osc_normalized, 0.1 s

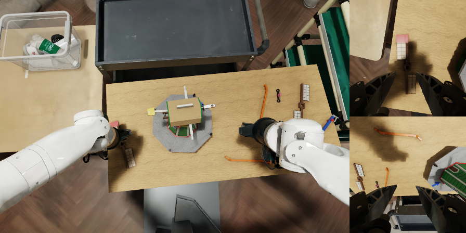R 434 -246 198, 35 -2 -94, 3 100 -1, 45. L 409 242 76, 2 -1 -100, 25 -97 1, 44. Camera 308 22 861, 24 -1 -97, -4 -100 0

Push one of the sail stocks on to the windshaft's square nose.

[0.007, -0.077, -0.030, 0.000, -0.017, -0.007, -0.23, 0.009, -0.010, 0.014, 0.005, -0.009, -0.016, -0.20]
